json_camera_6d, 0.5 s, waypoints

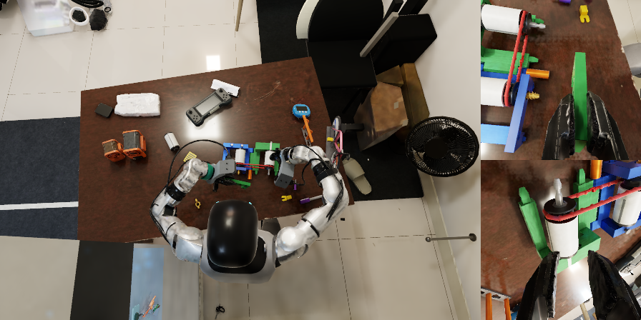R 134 -5 1020, -37 7 93, -87 -37 -32, 26. L -25 80 991, 76 32 57, -9 92 -39, 12. Camera 1078, -1 -31 -95
{"right": {"position": [0.134, -0.005, 1.020], "rotation": [-0.316, 0.927, -0.201, -0.874, -0.367, -0.320], "gripper": 0.026}, "left": {"position": [-0.025, 0.080, 0.991], "rotation": [0.643, -0.245, -0.726, -0.094, 0.916, -0.391], "gripper": 0.012}}

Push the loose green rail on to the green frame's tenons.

{"right": {"position": [0.118, 0.017, 1.014], "rotation": [-0.513, 0.725, -0.459, -0.701, -0.663, -0.263], "gripper": 0.025}, "left": {"position": [-0.025, 0.073, 0.987], "rotation": [0.636, -0.237, -0.734, -0.084, 0.925, -0.372], "gripper": 0.000}}
